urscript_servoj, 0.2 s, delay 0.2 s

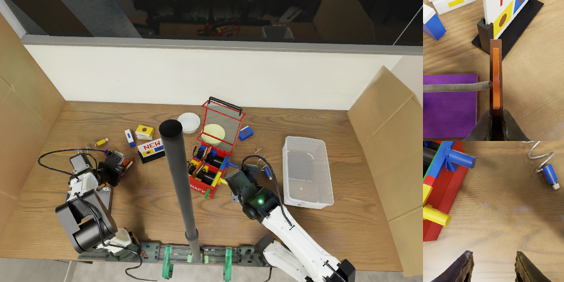R joints 40 54 51 -60 24 37, 212 -165 187, 56 -5 -82, -7 -100 1, 33. L joints 35 84 45 -26 40 56, 311 342 95, 63 -33 -71, -47 -88 -1, 9. Camera -112 -36 1008, 54 0 -84, 3 -100 2
servoj([0.7024, 0.9379, 0.8909, -1.0493, 0.4131, 0.6514]) # right
rq_move(164) # right
servoj([0.6107, 1.4741, 0.7900, -0.4463, 0.6990, 0.9737]) # left
rq_move(231) # left

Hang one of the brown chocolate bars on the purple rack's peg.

rq_move(161) # right
servoj([0.6108, 1.4876, 0.7919, -0.4443, 0.6848, 0.9692]) # left
rq_move(255) # left
